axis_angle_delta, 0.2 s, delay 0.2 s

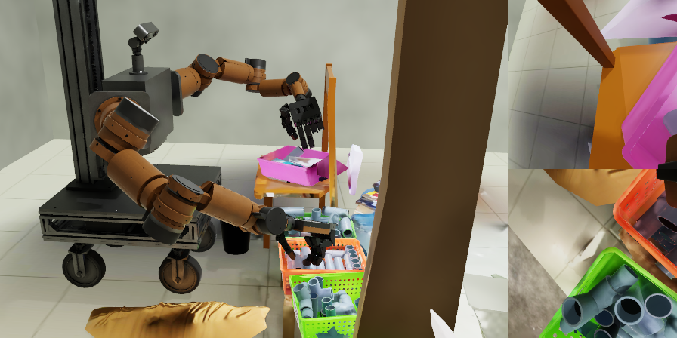R 572 -372 123, -16 -15 -98, -98 -6 17, 49, tips -94 -74 149, -103 -124 152, -78 -141 151, -37 -90 43, -19 -109 35. L 548 310 331, -1 37 -93, 77 -59 -24, 63, tips -96 72 151, -112 137 155, -87 154 152, -37 90 43, -18 109 35. Camera 568 -1835 973, -10 93 -34, 99 11 0

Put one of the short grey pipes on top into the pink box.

right position: -0.4 0.0 -2.1; rotation: 0.80 -0.60 0.03 0.5; gripper: 4.8; thumb: 0.0 0.0 0.0; index: 0.0 0.0 0.0; middle: 0.0 0.0 0.0; ring: 0.0 0.0 0.0
left position: 0.0 0.0 0.0; gripper: 6.2; index: -0.1 0.1 0.0; middle: 0.0 0.0 0.0; ring: 0.0 0.0 0.0; little: 0.0 0.0 0.0
